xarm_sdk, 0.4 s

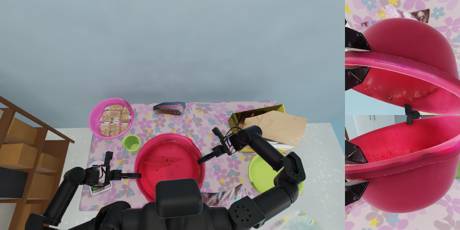R 292 -155 249, -32 74 -59, 28 -52 -81, 28. L 211 220 252, 4 -80 -59, -3 -59 80, 26. Camera 65 -3 1370, 44 1 -90, -1 -100 -2
right.set_servo_cartesian([291.5, -155.3, 248.7, -126.1, -2.1, 25.1])
right.set_gripper_position(233)
left.set_servo_cartesian([210.6, 220.0, 252.1, 126.4, -2.5, 0.7])
left.set_gripper_position(217)

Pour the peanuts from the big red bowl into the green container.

right.set_servo_cartesian([304.8, -140.8, 270.6, -127.3, -7.0, 25.6])
right.set_gripper_position(0)
left.set_servo_cartesian([217.6, 232.6, 271.7, 127.8, -6.8, 1.1])
left.set_gripper_position(0)
